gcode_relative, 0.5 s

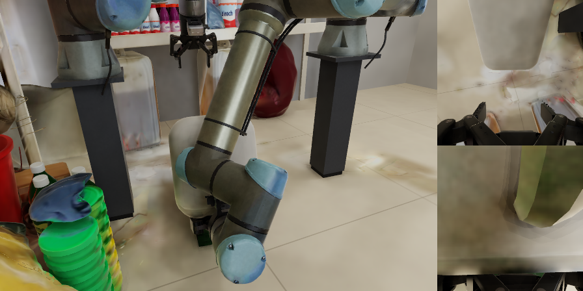R -236 115 95, 90 -14 -41, -15 -99 2, 88. L 141 77 410, 31 -3 -95, 11 99 0, 88. Camera -839 280 576, 88 -25 -42, -29 -96 -3

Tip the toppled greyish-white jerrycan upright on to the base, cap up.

T1 G91 G1 X15.4 Y-1.9 Z27.2 A0.7 B6.0 C-0.3 S87.6
